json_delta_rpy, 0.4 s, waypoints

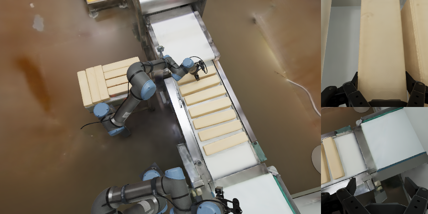R 235 -596 504, 34 -32 -88, -65 -76 2, 88. L 833 130 37, 41 -14 -90, -34 -94 0, 78. Camera 107 -262 1493, 19 24 -95, 78 -62 0

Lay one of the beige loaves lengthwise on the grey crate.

{"left": {"position": {"x": -0.1, "y": 0.0, "z": -0.1}, "grip": 1.00}}
